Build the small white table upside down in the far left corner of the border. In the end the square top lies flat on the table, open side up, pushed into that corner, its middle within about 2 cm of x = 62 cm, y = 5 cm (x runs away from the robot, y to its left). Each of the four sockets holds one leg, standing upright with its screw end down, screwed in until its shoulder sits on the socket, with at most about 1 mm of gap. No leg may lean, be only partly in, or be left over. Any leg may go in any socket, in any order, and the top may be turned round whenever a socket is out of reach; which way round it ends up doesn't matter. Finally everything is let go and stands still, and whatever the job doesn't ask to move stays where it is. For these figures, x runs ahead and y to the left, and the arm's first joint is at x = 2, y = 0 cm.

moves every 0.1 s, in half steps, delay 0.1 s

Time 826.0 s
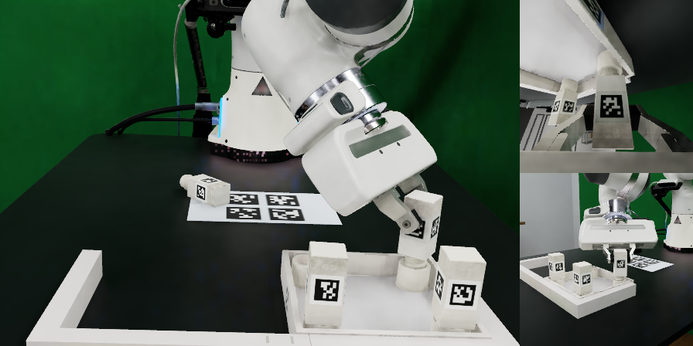C516 R546548391558571460557500582030e502419467

R502510499
R502504499
hold
hold
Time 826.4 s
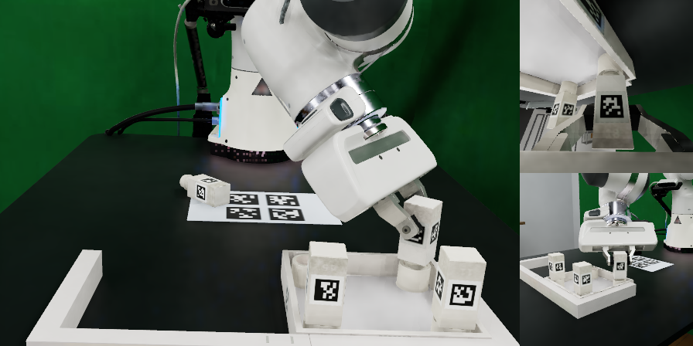C516 R547550391558571460557500582030e502419466

hold
R500500500500500500529
R500500500500500500529
R500500500510500512518
R500500500517500525500
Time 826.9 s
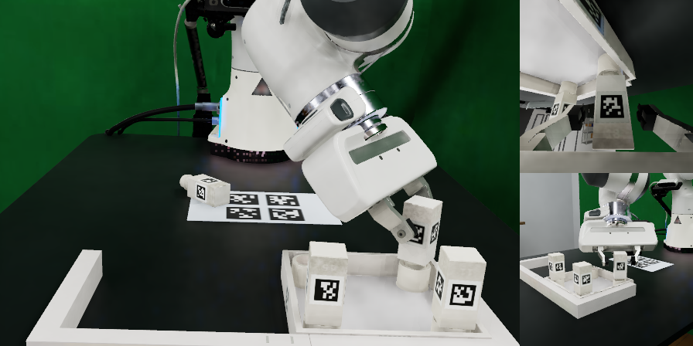C516 R546550391557572461557500582057e502419466

R507498497521500532500
R507498499521500529500
R497504500519498526500
R496502501514496517500
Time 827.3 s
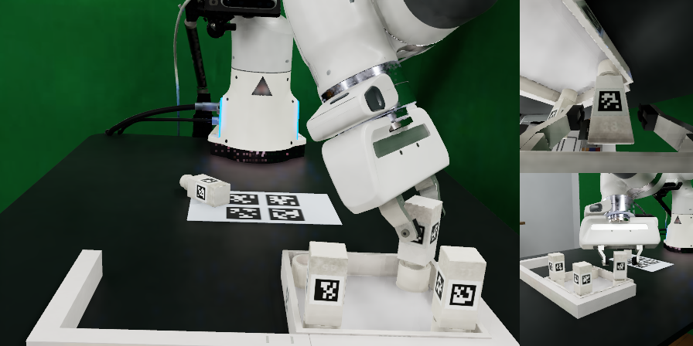C516 R547550391541586471557500582058e508419466

R500496503515494521500
R498494501517488527500
R500498503521484532500
R503498503519484533500
